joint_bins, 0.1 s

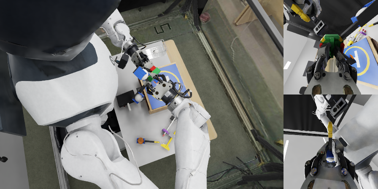R joints 26 -34 -40 -114 120 34 59, 233 -34 498, -44 90 0, -82 -40 -40, 10. L joints 29 -25 15 -121 105 25 15, 279 28 356, 30 -95 -5, -44 -9 -89, 10. Camera 145 -257 1072, 8 25 -96, 95 -32 0

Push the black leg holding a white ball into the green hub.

122 127 133 131 126 130 128 0 129 128 128 130 130 132 132 0
